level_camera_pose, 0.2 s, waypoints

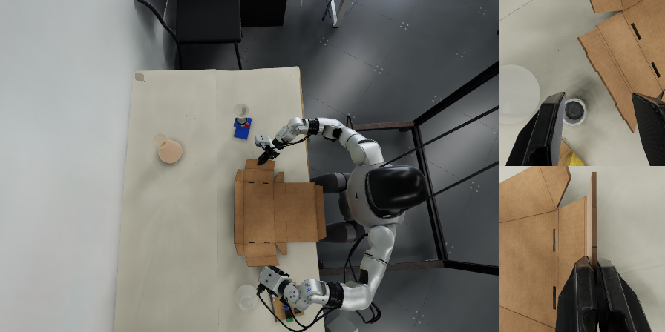R 39 1085 296, -65 53 -54, -15 61 78, 2. L 59 996 -126, -46 84 29, 54 0 84, 44. Camera 1143, 0 97 25, 100 0 0
R510771324435553446485561578002 L515749219454584529554500584044

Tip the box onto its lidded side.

R511767326424533444466553578000 L514743232459581542574502568044
